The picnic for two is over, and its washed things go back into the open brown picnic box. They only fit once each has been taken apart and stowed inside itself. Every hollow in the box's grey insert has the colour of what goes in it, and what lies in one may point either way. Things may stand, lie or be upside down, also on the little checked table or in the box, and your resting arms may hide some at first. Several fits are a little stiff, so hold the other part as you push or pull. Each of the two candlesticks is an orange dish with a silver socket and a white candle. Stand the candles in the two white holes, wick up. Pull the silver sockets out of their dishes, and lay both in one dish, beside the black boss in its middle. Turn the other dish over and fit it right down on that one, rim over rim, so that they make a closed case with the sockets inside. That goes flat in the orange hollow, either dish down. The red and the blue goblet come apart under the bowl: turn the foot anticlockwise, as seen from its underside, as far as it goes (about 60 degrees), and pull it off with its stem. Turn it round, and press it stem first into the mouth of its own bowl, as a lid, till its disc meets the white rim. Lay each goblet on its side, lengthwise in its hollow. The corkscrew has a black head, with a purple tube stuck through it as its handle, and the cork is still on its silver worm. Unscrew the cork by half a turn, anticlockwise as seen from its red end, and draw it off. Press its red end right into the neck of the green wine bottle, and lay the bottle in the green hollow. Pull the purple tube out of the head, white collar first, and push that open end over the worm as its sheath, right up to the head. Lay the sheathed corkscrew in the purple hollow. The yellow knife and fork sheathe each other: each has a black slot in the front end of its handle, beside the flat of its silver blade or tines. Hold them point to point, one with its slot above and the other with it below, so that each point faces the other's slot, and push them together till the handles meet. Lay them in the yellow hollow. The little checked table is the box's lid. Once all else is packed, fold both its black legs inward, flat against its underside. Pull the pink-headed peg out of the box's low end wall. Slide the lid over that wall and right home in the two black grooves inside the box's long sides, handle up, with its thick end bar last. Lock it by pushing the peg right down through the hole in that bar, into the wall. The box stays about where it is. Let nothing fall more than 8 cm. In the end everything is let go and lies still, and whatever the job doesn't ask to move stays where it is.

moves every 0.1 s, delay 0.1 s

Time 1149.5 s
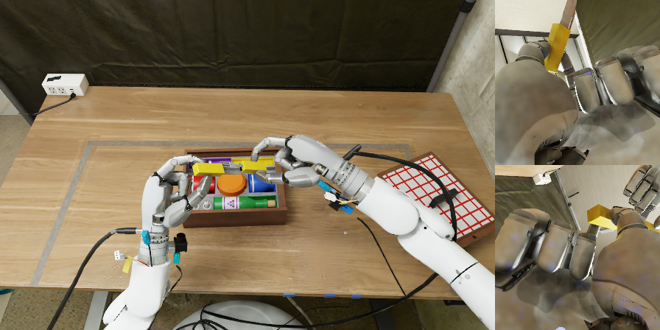C553 R507640359411545492522526406016e611635265 L484626347590466526463469587016e421658239

R499500494 L503500499
R500500492 L503500499
R501499491 L502500499
R500501490
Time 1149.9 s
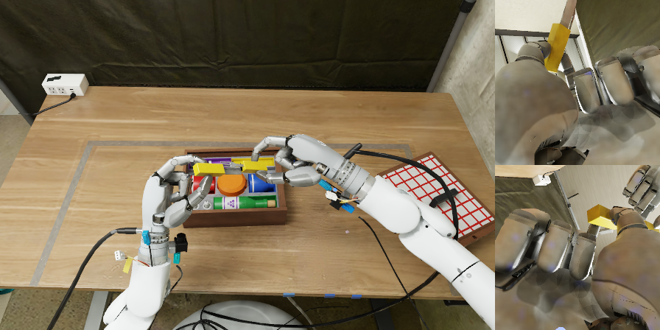C553 R508640359411545491523526406016e611635265 L484626347591466526463468587016e421658239

R498502489
R496505489
R495506489
R493508490
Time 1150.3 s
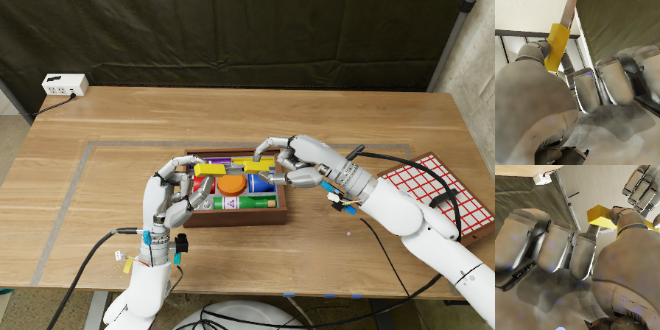C553 R509640358411545492522526406016e612634264 L485626347591466525464468588016e421658239

R492508492
R493506493
R494503493499497498490
R492501491499498498490
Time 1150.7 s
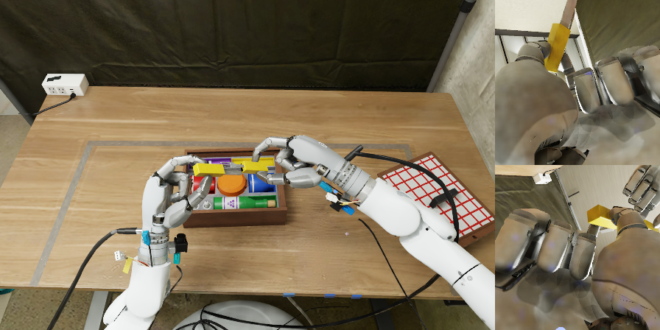C553 R508640359411545492522526406016e611635264 L484626347590466526463468587016e421658239

R490499489
R488498488 L503501499
R487497486500497500490 L505501499
R486496485500497500490 L506502499
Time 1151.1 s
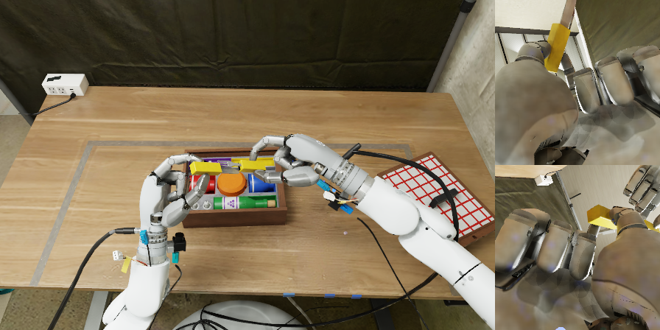C553 R507639359411546493521525405016e612634264 L483625347590465527462469587016e421658239

R485494484501496500490 L508503498500502502490
R484493482501496500490 L509504498500502503490
R483492481501496500490 L510505498499502503490
R500500500500500500490 L511506497499503503490
